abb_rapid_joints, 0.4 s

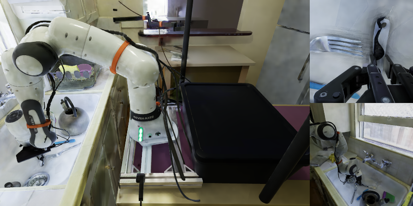R joints 11 63 -14 -107 -18 176 82, 580 -46 -166, 12 -21 -97, 86 51 0, 19. Camera -44 633 616, -1 -84 -54, -100 1 0
MoveAbsJ [10.8,63.1,-13.8,-107.3,-17.6,176.5,81.7], vmax, fine, tool0;
g_MoveTo 18.5;

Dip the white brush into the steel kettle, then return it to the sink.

MoveAbsJ [15.5,54.1,-14.6,-109.4,-21.5,156.2,76.3], vmax, fine, tool0;
g_MoveTo 0.0;
